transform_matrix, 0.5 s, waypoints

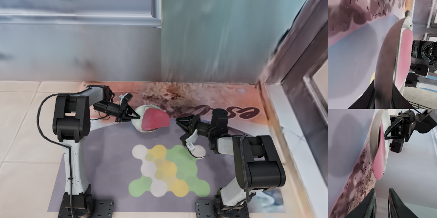R 333 -101 118, 45 86 -25, 11 22 97, 18. L 380 92 76, -13 -92 -38, -4 -37 93, 13. Camera -110 -25 861, 57 -1 -82, 0 -100 1
right matrix: -0.887 0.115 0.447 0.333 0.461 0.217 0.860 -0.101 0.002 0.970 -0.245 0.118; gripper: 0.018
left matrix: 0.990 -0.044 -0.131 0.380 -0.138 -0.373 -0.918 0.092 -0.009 0.927 -0.375 0.076; gripper: 0.013

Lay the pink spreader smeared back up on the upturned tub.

right matrix: -0.888 0.133 0.441 0.327 0.460 0.217 0.861 -0.101 0.019 0.967 -0.254 0.109
left matrix: 0.992 -0.019 -0.123 0.383 -0.122 -0.349 -0.929 0.091 -0.025 0.937 -0.349 0.079; gripper: 0.000
